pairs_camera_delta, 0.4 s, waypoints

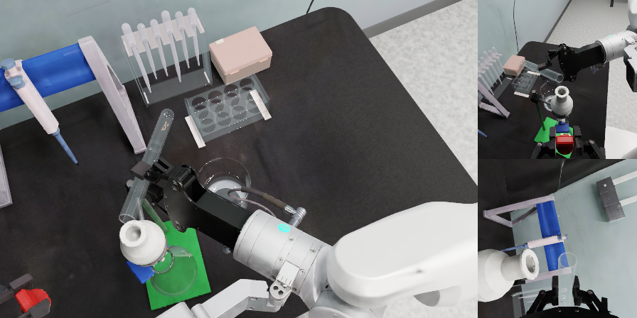R -106 23 459, -85 -40 33, 6 -70 -71, 17. L -199 132 374, 62 -35 70, 69 66 -28, 23. Camera 765, 0 -39 -92

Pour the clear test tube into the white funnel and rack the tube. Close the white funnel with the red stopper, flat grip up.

R: position x=+0 y=-1 z=-7 rotation rx=+12.3 ry=+1.5 rz=-0.8 grip=-17 | L: position x=+0 y=+0 z=+0 rotation rx=+0.1 ry=-0.1 rz=+0.0 grip=-23
